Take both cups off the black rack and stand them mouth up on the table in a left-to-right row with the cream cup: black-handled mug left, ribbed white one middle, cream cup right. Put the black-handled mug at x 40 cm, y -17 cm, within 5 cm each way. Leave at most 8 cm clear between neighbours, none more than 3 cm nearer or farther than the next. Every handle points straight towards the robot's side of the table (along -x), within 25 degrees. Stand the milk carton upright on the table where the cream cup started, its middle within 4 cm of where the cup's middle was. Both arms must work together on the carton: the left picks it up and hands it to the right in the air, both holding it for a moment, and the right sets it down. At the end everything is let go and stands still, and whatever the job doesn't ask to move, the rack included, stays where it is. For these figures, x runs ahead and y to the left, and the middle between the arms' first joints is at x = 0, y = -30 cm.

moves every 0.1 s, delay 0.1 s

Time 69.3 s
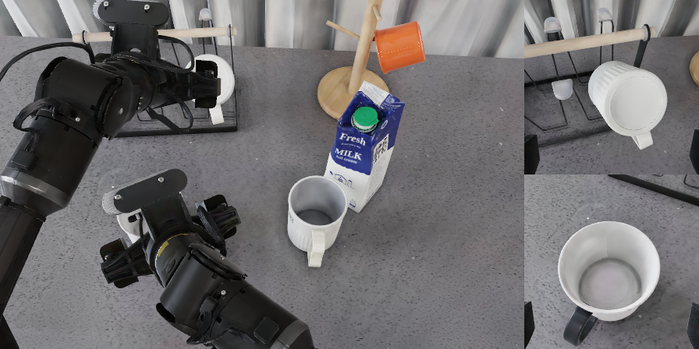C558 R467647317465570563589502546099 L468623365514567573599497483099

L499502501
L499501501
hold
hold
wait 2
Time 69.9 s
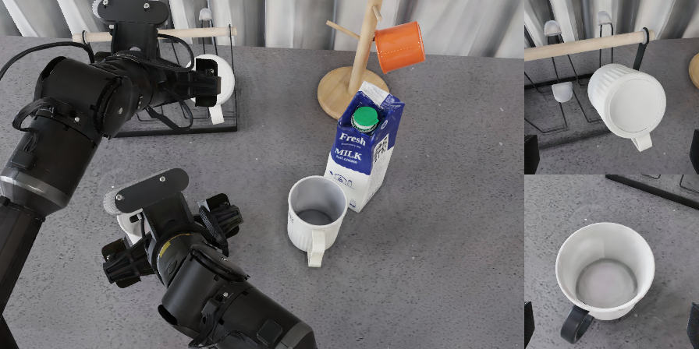C558 R468646317466570563589501546099 L468623365515566573599497483099

L500502500
L500502500
hold
hold
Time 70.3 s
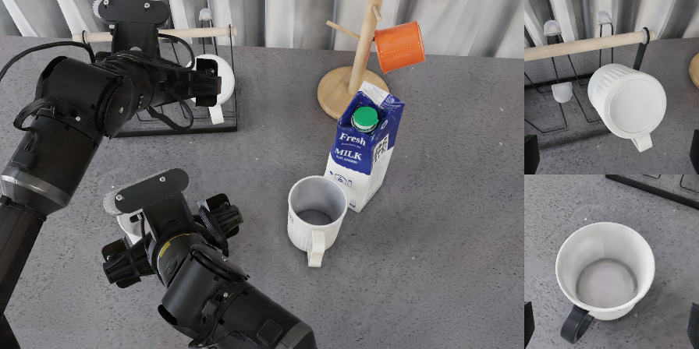C558 R468646317466570563589501546099 L468623365514566573599497483099

hold
hold
R509488493493504507500
R518475486487507515500
R530459477479510525500
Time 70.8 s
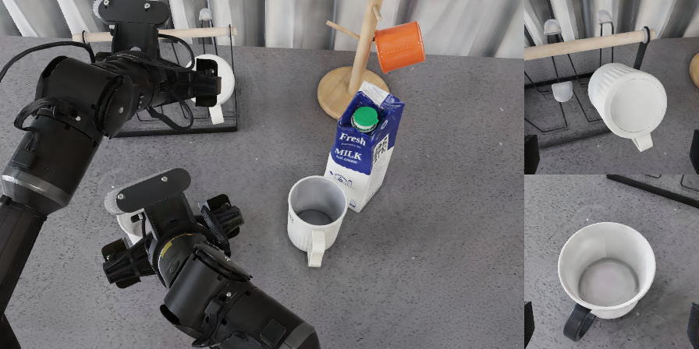C558 R469644316464570562589506545099 L468623365514567573599497483099

R537451472474512531500
R540448467471513534500
R538448465470513535500
R535449463469512536500 L504505501503495500500
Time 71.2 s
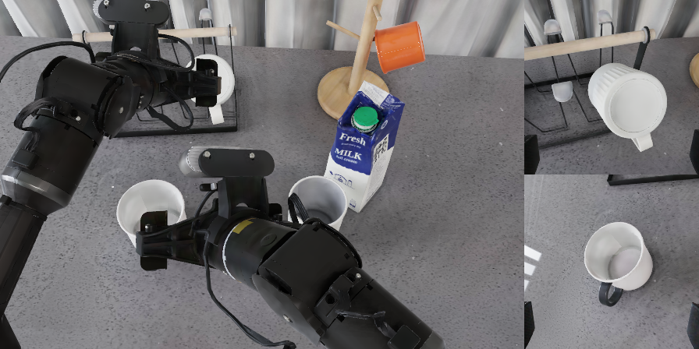C558 R480624306448568552585547524099 L468623365514567573599497483099

R533449463468512537500 L508511501505489500500
R531449463467512538500 L515516502509484500500
R530449464466511539500 L523516501512482500500
R527451465466510538500 L525513503515481499500
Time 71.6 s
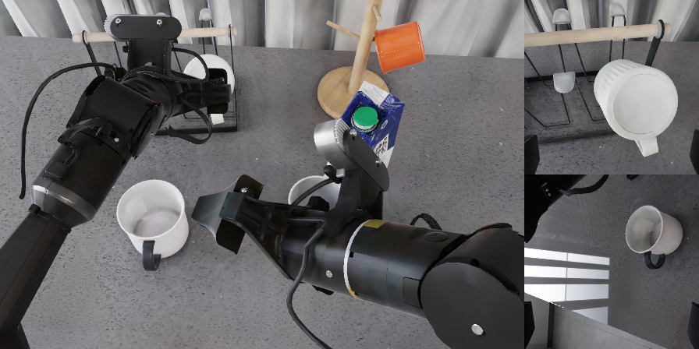C558 R493601294430556545560580494099 L470628366504564577600499496099

R525453467467509537500 L523515505515481500500
R517463473472506531500 L516519513513483501500
R510472480476503526500 L509520520511486502500
R499488491482499517500 L498516526508490503500
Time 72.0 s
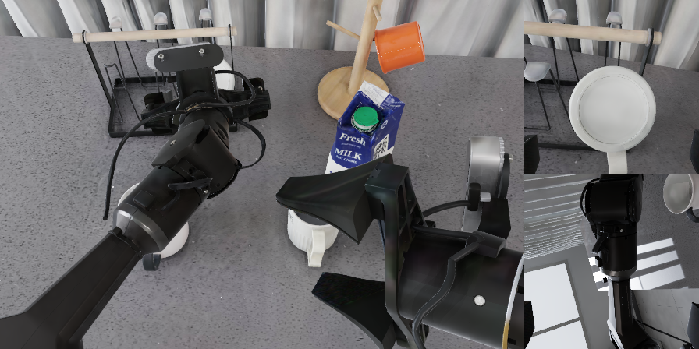C558 R504581284419538545524591466099 L479635369490552585599495514099

R493500499487497510500 L491510528505492503500
R489506504490496506500 L487506527503495504500
R488508506491496505500 L483504525502495505500
R488508506492495504500 L483505519501496505500
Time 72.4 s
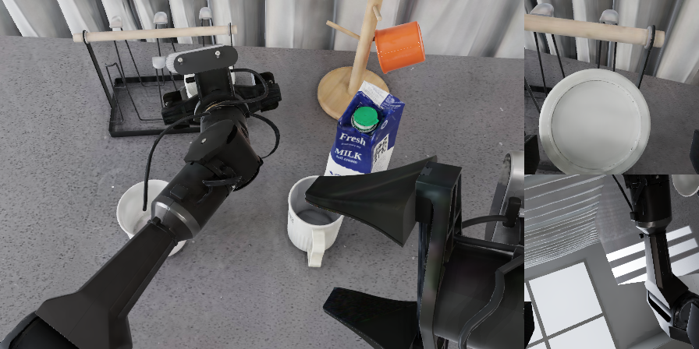C558 R506578281418534545515590460099 L481641378487547587598493519099

R488508506492495504500 L486503514500497504500
R489507506493496504500 L488498507501497504460
R492504504495497503500 L491493502501498504460
R495501502498498502500 L492490499501498503460
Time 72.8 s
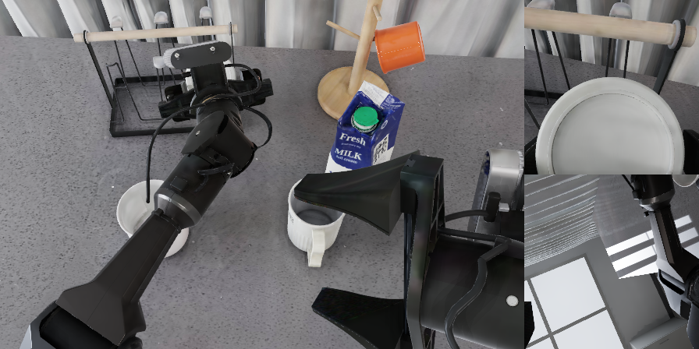C558 R504579282416534541514588455099 L478645384485548586598494520081

R498500500 L493490498501498503460
L493490498502498503460
L493490498502498503460
L494482495501498503490
